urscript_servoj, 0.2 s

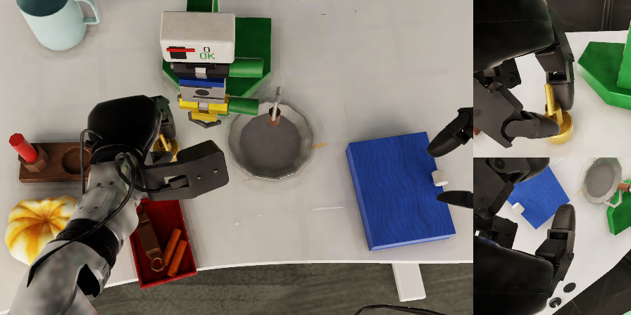R joints 16 -39 -21 -39 -6 39 35, 224 -195 185, 7 71 -70, 99 -10 0, 39, tips 2 58 132, 0 107 127, -44 44 62. L joints -42 27 -63 44 8 10 20, 369 98 36, 10 -17 -98, -95 27 -14, 15, tips 18 -70 128, 17 -89 131, -33 -36 59. Camera 65 55 777, 34 -6 -94, -18 -98 0
servoj([0.2862, -0.6751, -0.3632, -0.6844, -0.1116, 0.6821, 0.6037]) # right
rq_move(156) # right
set_thumb([0.002, 0.058, 0.132]) # right
set_index([0.000, 0.107, 0.127]) # right
set_middle([-0.044, 0.044, 0.062]) # right
servoj([-0.7282, 0.4694, -1.0964, 0.7719, 0.1442, 0.1779, 0.3465]) # left
rq_move(216) # left
set_thumb([0.018, -0.070, 0.128]) # left
set_index([0.017, -0.089, 0.131]) # left
set_middle([-0.033, -0.036, 0.059]) # left

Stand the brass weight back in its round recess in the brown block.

servoj([0.2210, -0.6825, -0.3002, -0.6316, -0.1212, 0.6800, 0.5953]) # right
rq_move(142) # right
set_thumb([0.002, 0.059, 0.132]) # right
servoj([-0.7287, 0.4694, -1.0974, 0.7719, 0.1447, 0.1779, 0.3465]) # left
rq_move(255) # left
